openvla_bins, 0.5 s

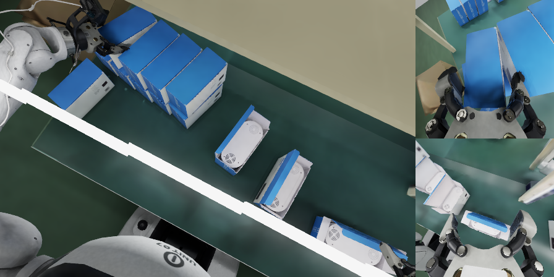R 444 232 574, 4 -67 74, 100 8 2, 120. L -271 -319 787, 66 -41 62, 53 84 -1, 106. Camera 918, 0 -21 -98

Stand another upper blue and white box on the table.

128 128 128 128 128 128 255 136 123 128 129 128 132 134
